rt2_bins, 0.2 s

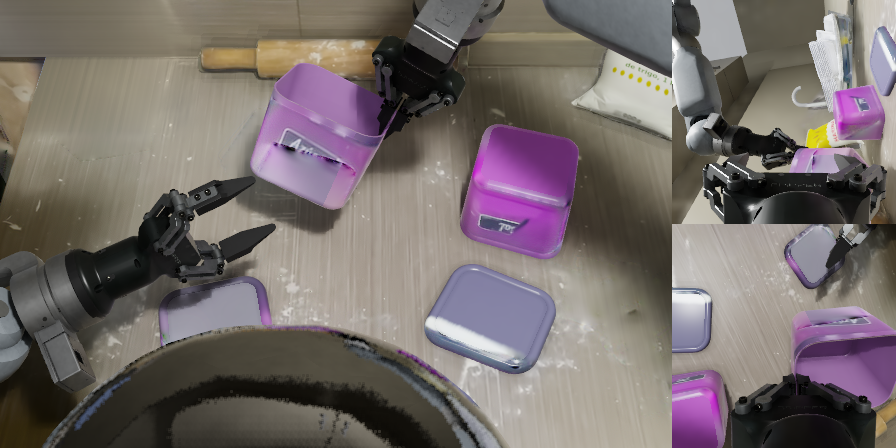R 580 -40 154, 7 30 -95, 40 87 30, 3. L 463 75 183, 39 -91 16, 18 -9 -98, 102. Camera -24 -19 845, 58 3 -82, 2 -100 -2

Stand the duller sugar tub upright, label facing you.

0 143 140 121 112 111 146 255 128 128 128 128 128 128 0
